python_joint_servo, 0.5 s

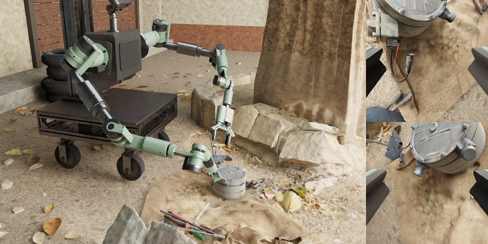R joints 138 -64 -109 -37 93 85 -38, 560 -233 199, -3 78 -63, 56 -51 -65, 74. L joints 14 66 12 -78 -113 25 -6, 519 45 205, 3 -63 -78, -68 -58 45, 75. Camera 941 -1674 962, -32 88 -34, 94 34 0
right.servo_j([2.417, -1.118, -1.897, -0.642, 1.626, 1.489, -0.662])
right.gripper.move(0.074)
left.servo_j([0.238, 1.154, 0.205, -1.356, -1.964, 0.440, -0.097])
left.gripper.move(0.075)

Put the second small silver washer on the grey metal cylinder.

right.servo_j([2.320, -1.103, -1.923, -0.911, 1.524, 1.387, -0.507])
right.gripper.move(0.022)
left.servo_j([0.216, 1.052, 0.254, -1.497, -1.906, 0.391, -0.157])
